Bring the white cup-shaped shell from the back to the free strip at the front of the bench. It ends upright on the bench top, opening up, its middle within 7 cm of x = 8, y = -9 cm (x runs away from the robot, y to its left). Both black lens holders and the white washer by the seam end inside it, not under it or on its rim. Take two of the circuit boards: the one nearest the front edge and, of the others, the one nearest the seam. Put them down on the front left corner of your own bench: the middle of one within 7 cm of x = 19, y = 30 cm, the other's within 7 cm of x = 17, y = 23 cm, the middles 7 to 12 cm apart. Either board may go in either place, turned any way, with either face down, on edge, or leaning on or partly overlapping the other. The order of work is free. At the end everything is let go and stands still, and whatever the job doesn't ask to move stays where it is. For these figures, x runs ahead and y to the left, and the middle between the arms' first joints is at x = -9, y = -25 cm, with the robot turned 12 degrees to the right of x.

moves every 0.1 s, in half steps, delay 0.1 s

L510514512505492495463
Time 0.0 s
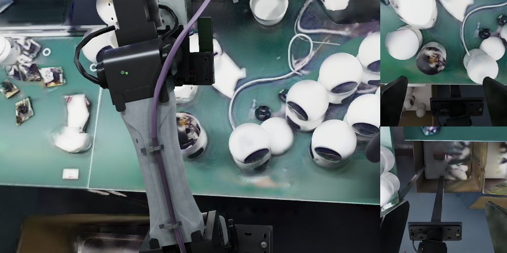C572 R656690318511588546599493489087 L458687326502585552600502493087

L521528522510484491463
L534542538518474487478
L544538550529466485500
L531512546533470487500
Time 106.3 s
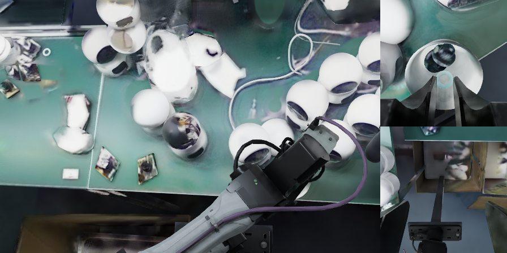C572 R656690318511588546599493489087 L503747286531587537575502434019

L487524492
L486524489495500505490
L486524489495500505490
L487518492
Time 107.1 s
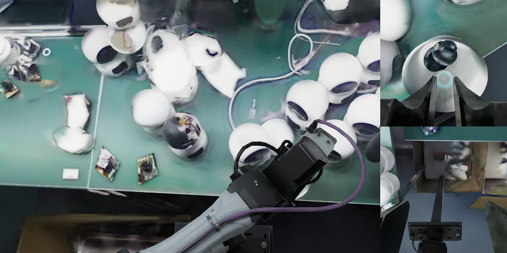C572 R656690318511588546599493489087 L502749284529589536575502434019

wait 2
L500500500500500500514
L500500500500500500508
L500500500500500500507
hold
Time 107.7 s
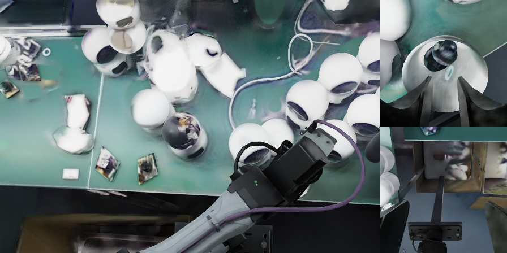C572 R656690318511588546599493489087 L502750284529589536575502434027

hold
hold
hold
hold
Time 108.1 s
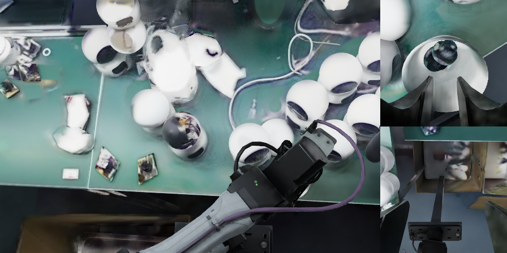C572 R656690318511588546599493489087 L502750284529589536575502434027

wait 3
L500476500
L498454500
L498422500
L498396498
L493394495
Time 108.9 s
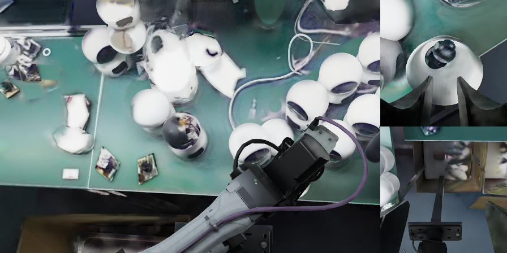C572 R656690318511588546599493489087 L504741286531587537575502434027

L484406487497500506500
L477444482495500507500
L477472482492500509500
L479492482492500509500
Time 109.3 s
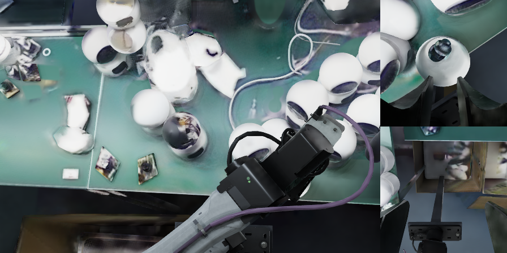C572 R656690318511588546599493489087 L504731286533586538575501434027

L484490487495500507500
L487488492
L491486492
L493488495
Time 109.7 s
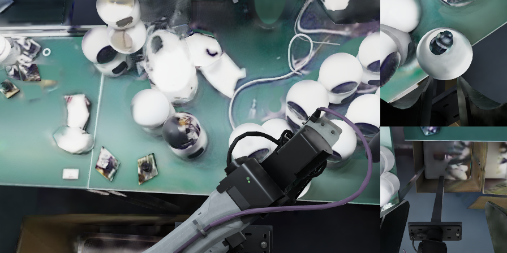C572 R656690318511588546599493489087 L502730285530588536575502434027

L496492497
L496498497
hold
hold
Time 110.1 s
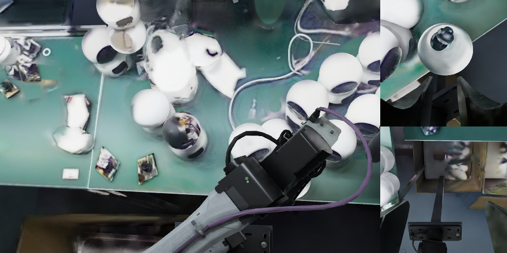C572 R656690318511588546599493489087 L502730284529589536575502434027

hold
hold
hold
hold
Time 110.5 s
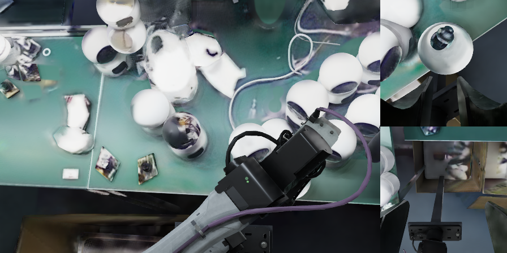C572 R656690318511588546599493489087 L502730284529589536575502434027

hold
hold
hold
hold
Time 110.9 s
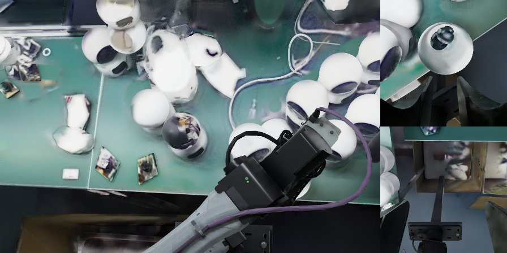C572 R656690318511588546599493489087 L502730284529589536575502434027

hold
hold
hold
hold
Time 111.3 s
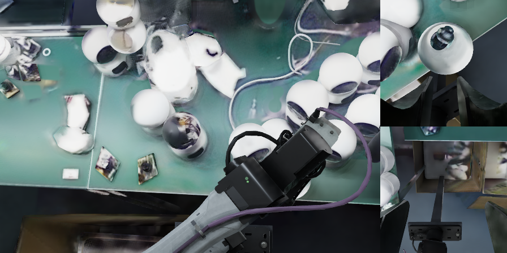C572 R656690318511588546599493489087 L502730284529589536575502434027

done
